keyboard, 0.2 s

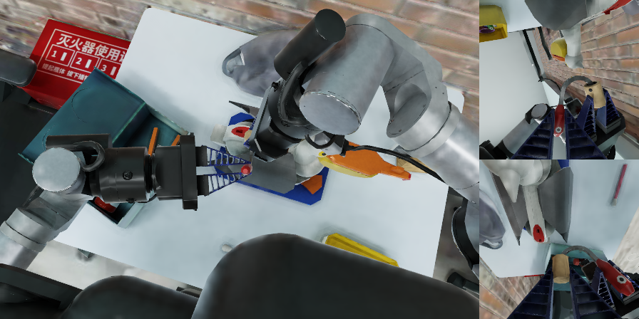R 19 650 211, -29 96 3, -30 -6 -95, 22. L 9 644 157, 99 14 9, -5 -25 97, 15. Camera 872, 0 97 26, 100 0 0

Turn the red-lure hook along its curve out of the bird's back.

R> x22 L> x15
